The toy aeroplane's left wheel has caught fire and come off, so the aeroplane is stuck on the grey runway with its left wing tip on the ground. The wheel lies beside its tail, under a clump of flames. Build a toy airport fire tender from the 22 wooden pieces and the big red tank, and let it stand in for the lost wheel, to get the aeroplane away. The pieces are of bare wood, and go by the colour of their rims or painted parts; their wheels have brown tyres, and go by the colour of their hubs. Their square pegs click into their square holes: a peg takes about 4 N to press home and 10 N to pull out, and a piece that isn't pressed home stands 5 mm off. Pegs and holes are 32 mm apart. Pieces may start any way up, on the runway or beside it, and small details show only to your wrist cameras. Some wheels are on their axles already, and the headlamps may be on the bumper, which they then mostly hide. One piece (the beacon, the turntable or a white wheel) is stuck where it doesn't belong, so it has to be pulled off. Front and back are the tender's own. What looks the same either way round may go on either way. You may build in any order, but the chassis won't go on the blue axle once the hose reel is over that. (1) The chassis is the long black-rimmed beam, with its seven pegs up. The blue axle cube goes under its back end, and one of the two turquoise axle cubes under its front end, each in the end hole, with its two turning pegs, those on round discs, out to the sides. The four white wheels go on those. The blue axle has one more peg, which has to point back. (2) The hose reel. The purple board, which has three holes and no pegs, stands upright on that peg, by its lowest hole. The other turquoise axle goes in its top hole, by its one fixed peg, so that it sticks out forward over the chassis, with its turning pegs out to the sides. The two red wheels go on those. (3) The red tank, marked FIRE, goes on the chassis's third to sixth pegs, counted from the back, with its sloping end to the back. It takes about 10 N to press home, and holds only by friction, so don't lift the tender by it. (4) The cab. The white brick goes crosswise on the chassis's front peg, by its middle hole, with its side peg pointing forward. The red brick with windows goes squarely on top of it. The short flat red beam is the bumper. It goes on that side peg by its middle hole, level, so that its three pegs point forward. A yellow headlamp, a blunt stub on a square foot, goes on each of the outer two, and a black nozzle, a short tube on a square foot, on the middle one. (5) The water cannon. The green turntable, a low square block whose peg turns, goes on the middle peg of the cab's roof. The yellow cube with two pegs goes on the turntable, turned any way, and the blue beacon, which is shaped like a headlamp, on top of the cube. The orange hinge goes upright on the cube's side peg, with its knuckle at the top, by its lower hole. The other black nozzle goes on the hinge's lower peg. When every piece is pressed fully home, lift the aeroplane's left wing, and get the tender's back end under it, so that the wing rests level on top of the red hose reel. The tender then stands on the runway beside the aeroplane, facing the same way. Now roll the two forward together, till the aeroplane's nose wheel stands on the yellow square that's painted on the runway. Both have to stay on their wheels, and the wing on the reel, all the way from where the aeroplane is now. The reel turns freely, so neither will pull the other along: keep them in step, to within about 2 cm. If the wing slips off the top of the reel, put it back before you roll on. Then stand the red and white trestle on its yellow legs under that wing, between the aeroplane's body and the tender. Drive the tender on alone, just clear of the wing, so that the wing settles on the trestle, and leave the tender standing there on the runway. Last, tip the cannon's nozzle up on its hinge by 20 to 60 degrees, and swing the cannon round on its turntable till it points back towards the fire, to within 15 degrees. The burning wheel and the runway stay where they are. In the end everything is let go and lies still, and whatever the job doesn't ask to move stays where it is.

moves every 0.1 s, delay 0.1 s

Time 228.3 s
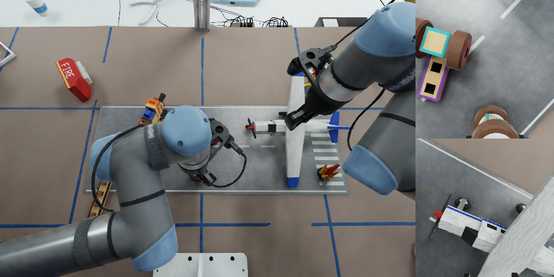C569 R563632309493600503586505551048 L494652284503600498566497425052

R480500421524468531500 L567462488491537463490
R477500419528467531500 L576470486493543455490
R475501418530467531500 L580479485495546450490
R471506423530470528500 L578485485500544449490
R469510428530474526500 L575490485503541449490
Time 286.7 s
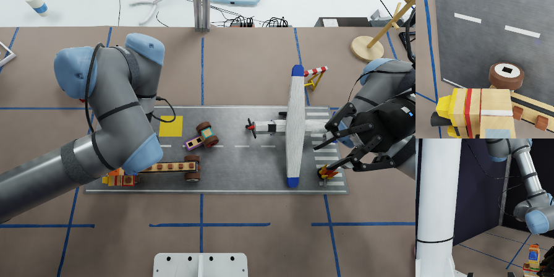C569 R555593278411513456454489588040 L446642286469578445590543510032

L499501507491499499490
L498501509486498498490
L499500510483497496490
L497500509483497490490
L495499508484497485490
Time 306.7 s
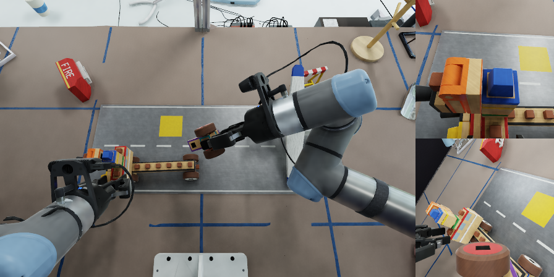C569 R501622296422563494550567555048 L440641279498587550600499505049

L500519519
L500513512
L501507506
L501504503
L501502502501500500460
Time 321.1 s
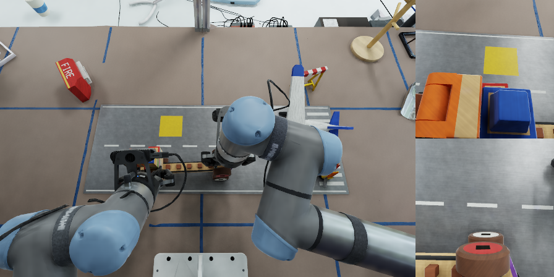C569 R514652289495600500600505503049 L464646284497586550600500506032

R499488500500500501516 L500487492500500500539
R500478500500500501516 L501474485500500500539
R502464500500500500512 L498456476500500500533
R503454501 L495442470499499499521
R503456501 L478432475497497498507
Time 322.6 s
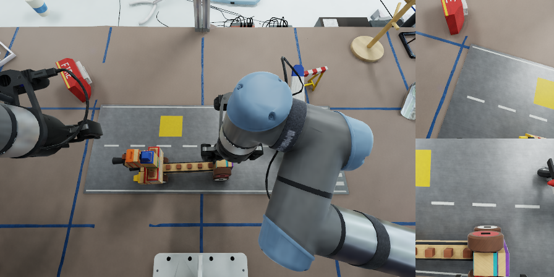C569 R514637288495600500600505503065 L424617301498596526595494530071

R501499501 L427518593487487495500
L431522595488487496500
L433526597488488496500
L437530598489488497500
L439533599490489497500
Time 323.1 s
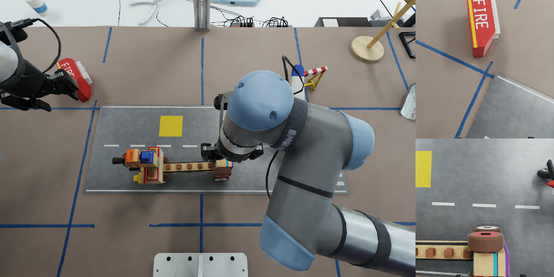C569 R514636289495600500600505503065 L403624329499599513590496543071

L443536600491490498500
L445539600492491498500
L452539595493492499500
L457539589494494499500
L466532573495495499500
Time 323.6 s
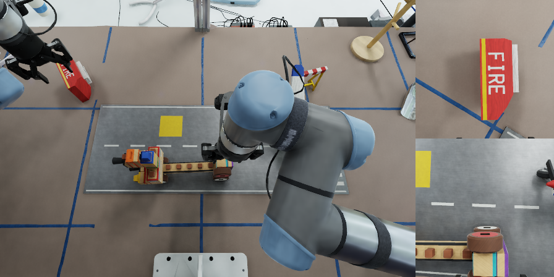C569 R514636289495600500600505503065 L386637358499600503585499552071

L474526558497497499500
L483517539
L490509524
L495504514
L497500508
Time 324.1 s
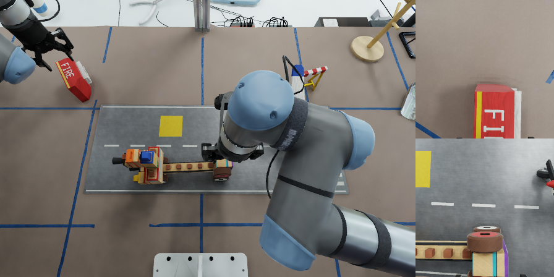C569 R514636289495600500600505503065 L380643372500600500584500555071

L499499505
L499498503
L500498503
L500498502
L500498502
L500498502
L500497502
L500497502
L500497502
L500498502
L501498501
L500498501
L500499501
hold
L499508505
L497518508
L496528509
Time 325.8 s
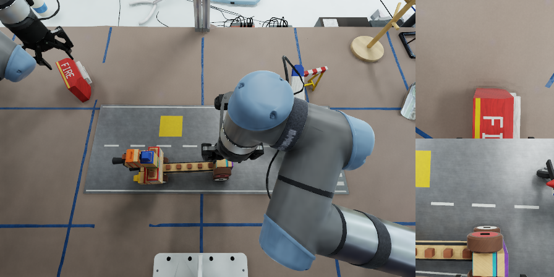C569 R514637289495600500600505503065 L380644373500600500584500555071

L497535508
L498536505
L500533503
L500524502
L501516501
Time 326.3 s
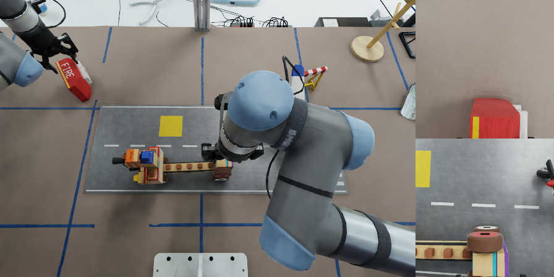C569 R514637289495600500600505503065 L378654376500600500584500555071

L501510500
L502506500
L502504499500499500460
L502502499500499500460
L501502499500499500460
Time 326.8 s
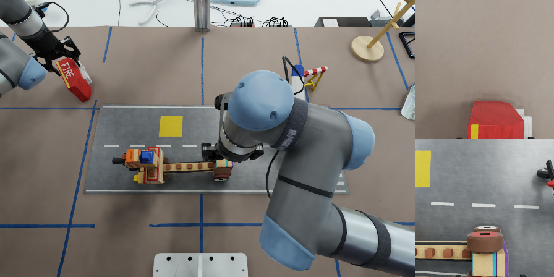C569 R514637289495600500600505503065 L378656376500600501583499555071

hold
L501501499500500500460
L501501499500500500460
L501501499500501500460
hold
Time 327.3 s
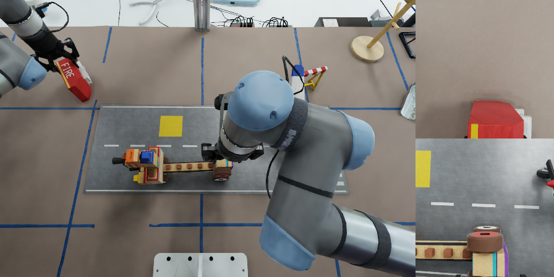C569 R514637289495600500600505503065 L378656376500600501583499555055

hold
hold
hold
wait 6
R491489504504513505484 L502489498
R481479508507526509484 L503477497
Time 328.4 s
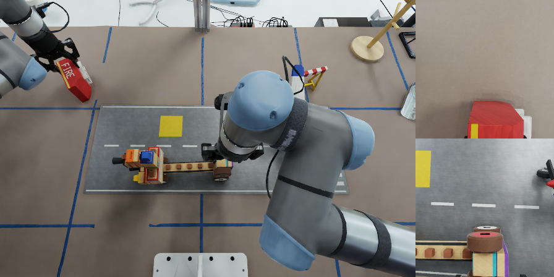C569 R514636289495600500600505502065 L379656376500600501584499555055

R471466511510544518484 L516463488505503495490
R465458513512559524490 L527451481510507491490
R461453514510568532500 L543443470519512484490
R460450514509573537500 L556439461526517478490
R459449515505573543500 L567439453534521474490
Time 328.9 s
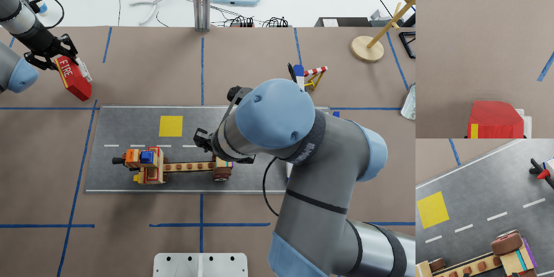C569 R504625293478596519584529453048 L387644370509599510587487548055

R459448515502572548500 L575441446539523472490
R459448516498570553500 L580442443545524472490
R459449517496567556500 L582442441549524471490
R458450519492563561500 L584443440552523472490
R457450520490559564500 L584444439555522473490
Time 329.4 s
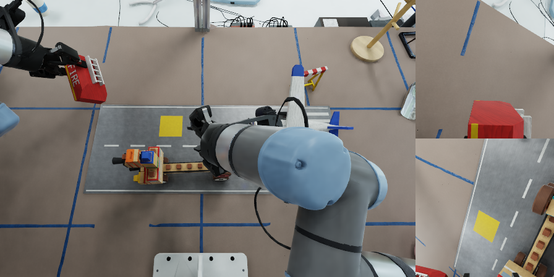C569 R491610298456577546508555417048 L410628355542579544585449510055

R453454524487553565500 L584444438557519474490
R451456528486548566500 L583445437558516476490
R454464527487537556500 L581446437559512477490
R460472526490527545500 L580447436558508478490
R472483518493517530500 L572452441552504481490
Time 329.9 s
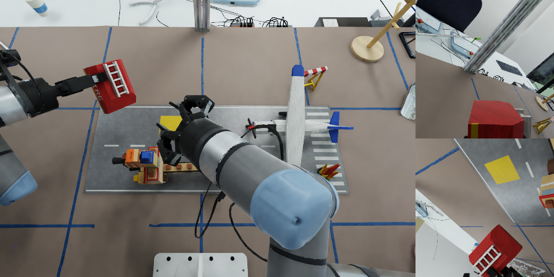C569 R477597305443550565438526426048 L437613336568530567568439458055

R483490512496510518500 L565457445547502483490
R491496506498505509500 L551465456536500487490
R495498503499502504500 L540473466527499490490
R498500501 L526482478517498494490
L516489487510499496490
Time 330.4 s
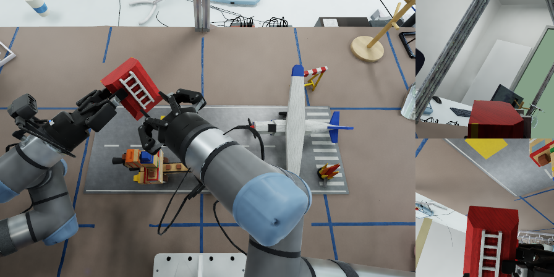C569 R473594308441543568430514430048 L454602322571490570558452434055

L508494494505499498490
L504497498
L502498500
hold
hold
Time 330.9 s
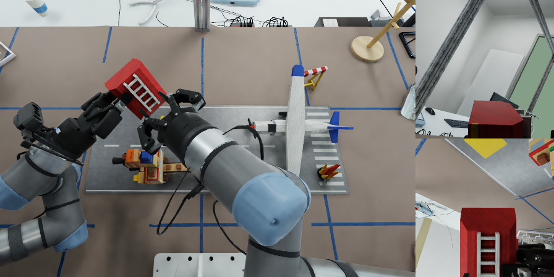C569 R473594308441543568430513430048 L456600320570486570558454433055

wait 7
R497508506
R494516512
R489522519500500501500
R485524523
R483521523
R483518522
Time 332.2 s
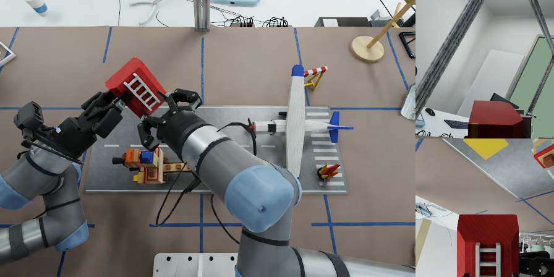C569 R470600313441543568430513430048 L456600320570486570558454433055

R487512516
R491507511
R495503506
R497501503
R499500502500500500460
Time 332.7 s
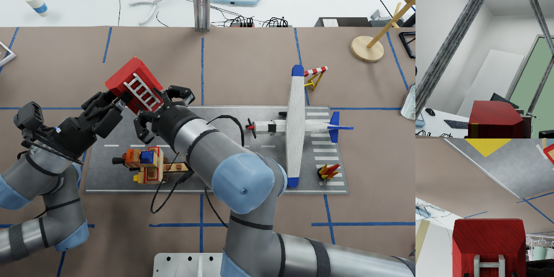C569 R467603317441543568429513430048 L456600320570486570558454433055

R500499501500500500460
R500499500500500500460
hold
R500499499500500500467
R500498499500500500467
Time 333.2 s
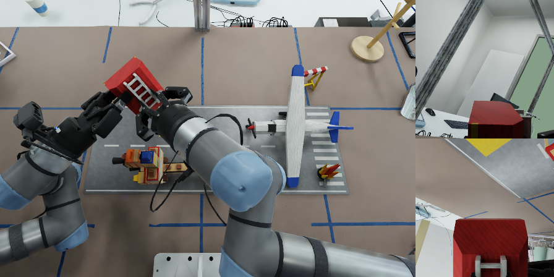C569 R467603317441543568429513430033 L456600320570486570558454433055

R500498499500500500467
R500498499
R500498499
R501498499
R501498499
R501498499
R500498499
R500498499
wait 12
L500500500500500500516
L500500501500500500516
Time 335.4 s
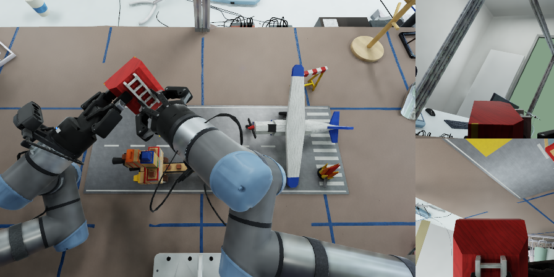C569 R467603317441543568429513430033 L456600320570486570558454433055

L500500501500500500516
L500500501500500500516
L499500501500500500512
L498500501
L498500501
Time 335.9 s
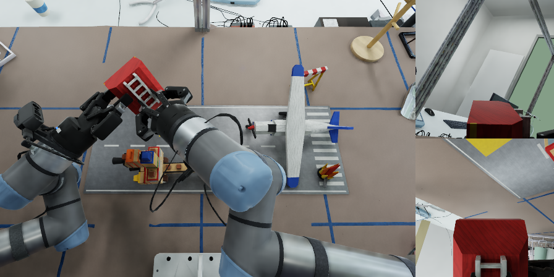C569 R467603317441543568429513430033 L456600320570486570558454432071

L498500501
hold
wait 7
R510494510503496493490 L493502492
R520488519506491485490 L485503485
R539473532509482470490 L476505475
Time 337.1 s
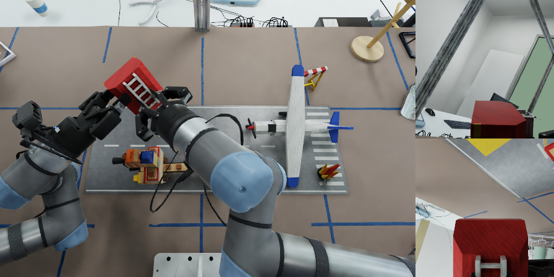C569 R468603318441544567431516429033 L455600320570486570558454433071

R555461541512473457490 L470507467
R565453532508467447490 L470507468
R570449519504463441490 L473506471
R564462500495464443490 L481504479
R556474484488467447490 L489503487
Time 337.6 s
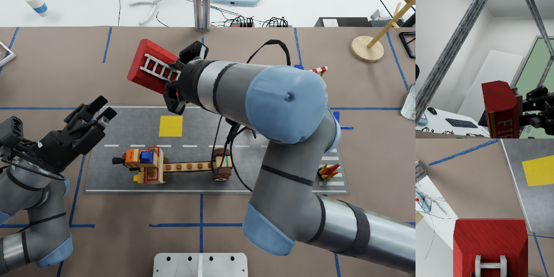C569 R484591327450567555472547417033 L446602311570486570558454433071

R540504470479473455490 L494502492
R527530460472478461490 L498501496
R512556452467486468490 L499501497
R500575446463493472490 L500500498
R491587442463499477490
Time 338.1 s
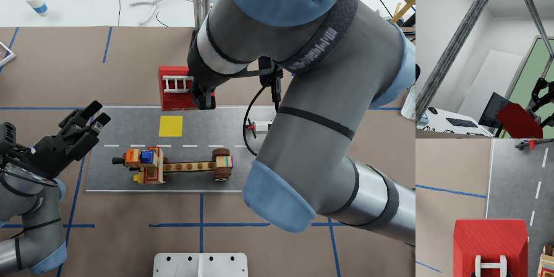C569 R494599317476594524512527405033 L445602310570486570558454433071

R485594437463504479490
R483590438467507482490
R483585440470509484490
R486569450476509488490
R488555459481508490490
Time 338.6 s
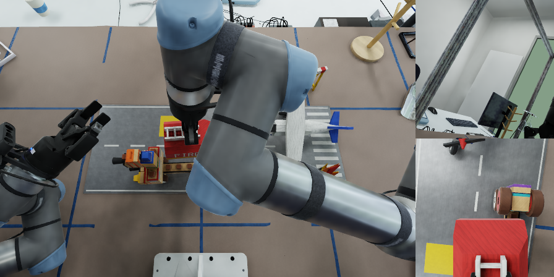C569 R489626299495599490509490401033 L445602310570486570558454433071

R492536473487505494490
R495521483492503496490
R497511491496502498490
R498504495
R498501497
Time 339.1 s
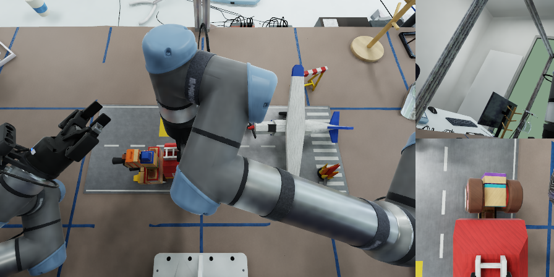C569 R488635292500598479503479402033 L445602309570486570558454432071

R498500499
R498499499
hold
R498499499
R498499500
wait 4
R496503500
R494507500
R492510499
R490512499
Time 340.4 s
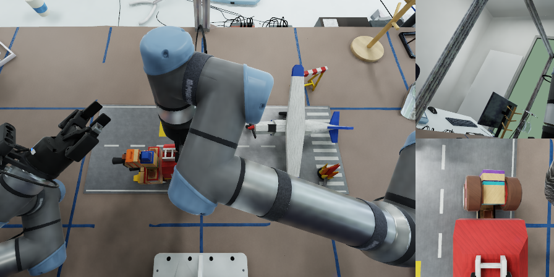C569 R487636292500598479503479402033 L445602309570486570558454432071

R490511499
R490509500
R493508500
R496508500
R498506499
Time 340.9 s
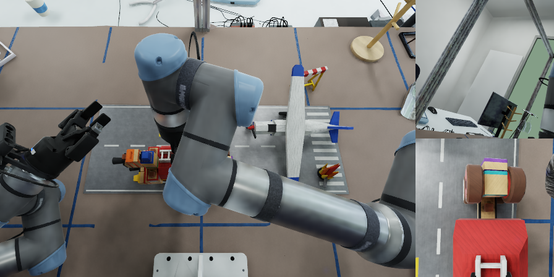C569 R484639292500598479503479402033 L445602310570486570558454432071

R499504497
R500502496
R501502496
R501501494506499500490
R502501492512499500490
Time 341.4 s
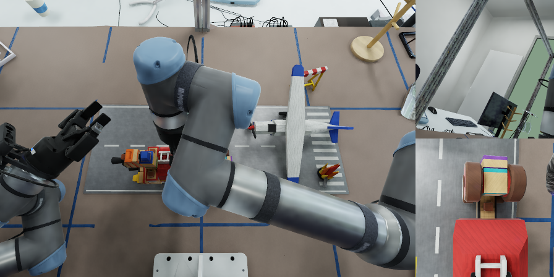C569 R483639291500598479503480402033 L445602310570486570558454432071

R502503490517500501490
R502504489521500501490
R502504492517500501490
R503505494512500500490
R503504496507500500490
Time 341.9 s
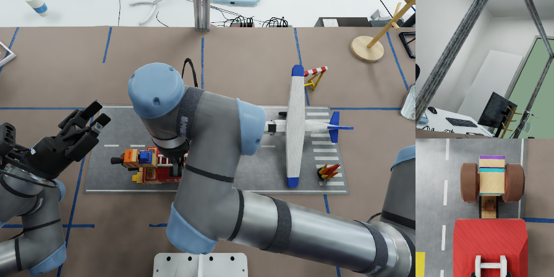C569 R483640289499600497503497400033 L445602310570486570558454432071

R503503498503500500490
R502502499
R502501499
R502501500
hold
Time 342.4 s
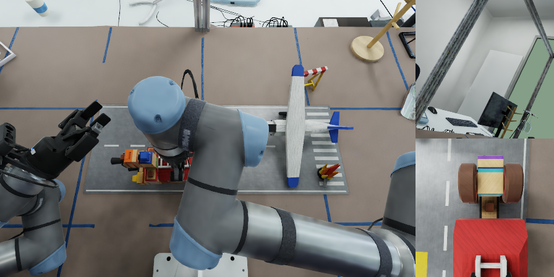C569 R484640288499600499503500400033 L445602310570486570558454432071

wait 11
R500502500
R500504500
R500506500
R500508500
R500508500
R499507499
R499505499
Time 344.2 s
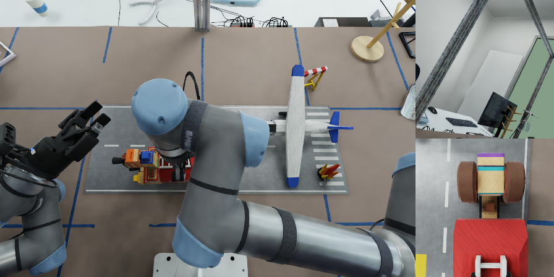C569 R484642288499600499503499400033 L445602310570486570558454432071

R500505499
R501504499
R502504499
R502504499
R502504499
R502504499
R502504499
R502504499
R502504499
R502504499
R502504499
R502504499
R502504499
R502504499
R501502500500500499516
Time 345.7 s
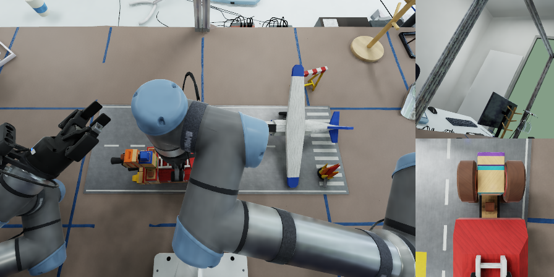C569 R483642288498600500504500400033 L445602310570486570558454432071

R499500500500500500516
R500486500500500500535 L508490497490500499478
R500473500500500500535 L515480493481501499478
R509463503501500501530 L525475489466500498478
R518457507502500502518 L532474485453499497490
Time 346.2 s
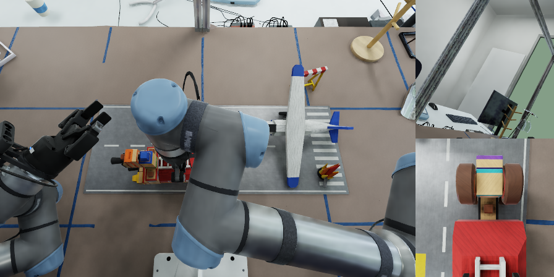C569 R484639288499600499503499400064 L447599309570492571557448437056

R543460514505500504500 L535480483444495496493
R565466520508500505500 L536486481437492496500
R585477525511500507500 L535494481435486496500
R597485528514500508500 L534501480433482497500
R604494530515499509500 L533508480434476498500
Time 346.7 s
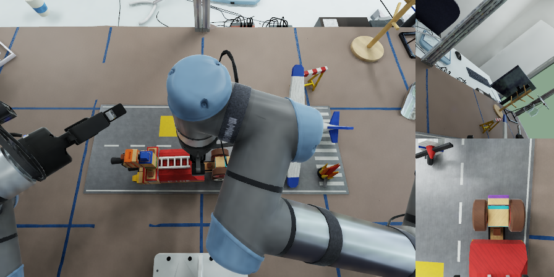C569 R501629293494600506503506400068 L459595304567533567557420483049

R607501531516499509500 L533513480434471500500
R609507531517499509500 L533519479436465502500
R609511531517500509500 L534524478437461505500
R608516531517500509500 L534530478439456508500
R608519531517500509500 L535535477441453511500
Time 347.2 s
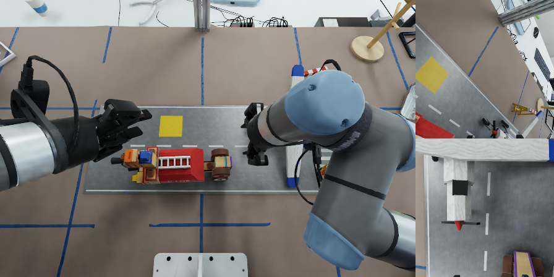C569 R534632303485596523503523403068 L471601298546575548552434554049

R607523530516500509500 L537543477445449515500
R607526530516500509500 L538551477448446518500
R600527528514500508500 L538558478456449520500
R593528526513500507500 L537563479463452521500
R576524521510500506500 L530557483473463518500
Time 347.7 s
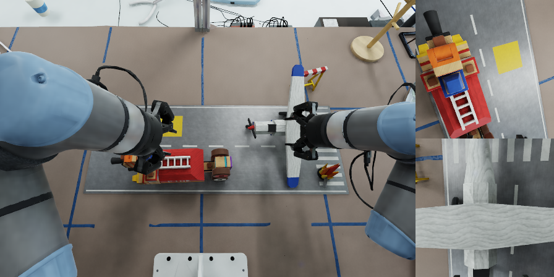C569 R565640312476590537500539408068 L482617291514598515517483597049

R560520516507500504500 L524549486481472514500
R540513511505500503500 L516535490488483509500
R524508507503500502500 L509522493493490506500
R513504504 L505512496496495503500
R506501502 L503506497498498502500
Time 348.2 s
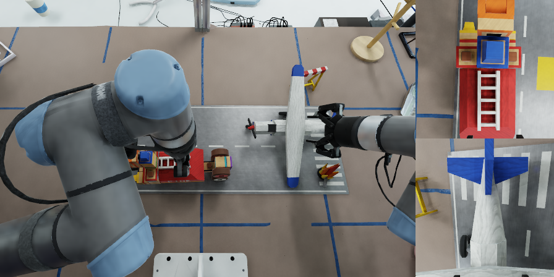C569 R579645315473586543499544410068 L488629289500600501495499600049

R503500502 L502503498
R501499501 L501501498
R501499501
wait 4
R501509506 L496510499
R503518510 L492519499
R502527515 L490529499
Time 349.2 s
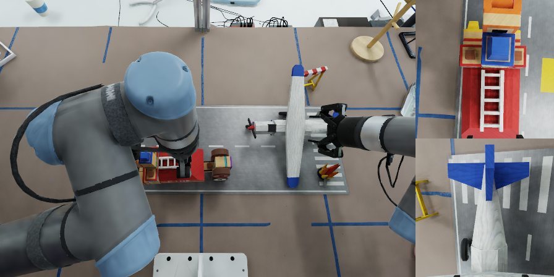C569 R580646316473586543498544410068 L488630288500600500495500600049

R499533517 L489537500
R497532517 L492537500
R495529515 L494534500
R495521511 L496525500
R495514506 L497517500
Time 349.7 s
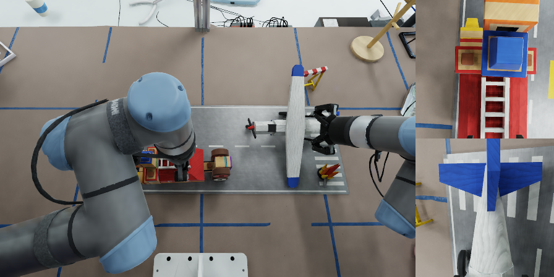C569 R580655321473586543498545411068 L486640288500600500495500600049

R496508503 L498510501
R497505501 L498506501
R497503500500499500460 L499503501500499500460
R498502500500499500460 L499501501500499500460
R498501499500499500460 L499500500500499500460
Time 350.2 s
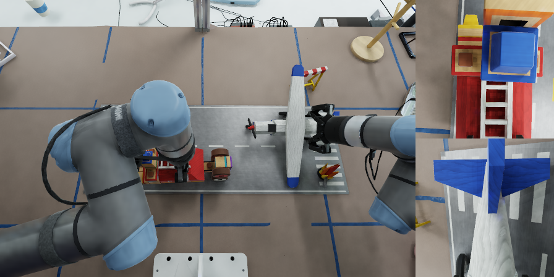C569 R580657322473586543498545411067 L485642288500600500494500600049

R498501499
R498501499500500500460 L499499500500500500467
R498501499500500500460 L499499500500500500467
R498501499500500500460 L499499500500500500467
R498501499500500500460
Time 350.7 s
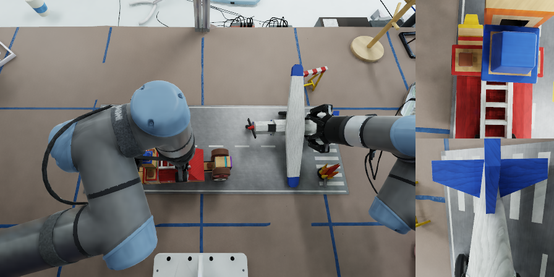C569 R580657322473586544499545411051 L485642288500600500494500600033

R498501499
R498501499
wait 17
R499499500498500499490 L504500501
R498498501497500499490 L508500501
R498495502493500497490 L515500501
R498491504491500496490 L522501501
R497488507486500494490 L531501501
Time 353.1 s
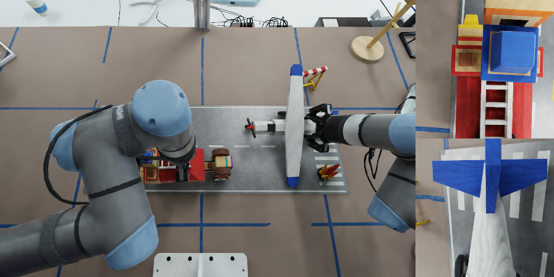C569 R579656322474588541499542409051 L487642288500600500494500600033

R496484510482500493490 L538501501
R495482513478500491490 L542501501
R494481515475501490490 L545501501
R494482516475501490490 L546501501
R494483516475501490490 L547501501
